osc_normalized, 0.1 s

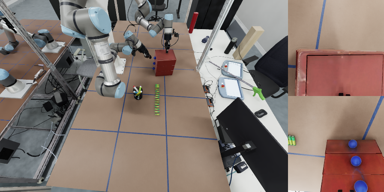R 425 -100 226, 63 10 -77, -15 99 1, 16. L 596 -13 232, 6 -42 -90, 14 -89 43, 8. Camera 431 -1133 1009, -4 58 -82, 100 6 0

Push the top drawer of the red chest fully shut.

[0.001, -0.030, 0.020, 0.000, 0.000, 0.000, -0.27, 0.000, 0.000, 0.000, 0.000, 0.000, 0.000, 0.82]
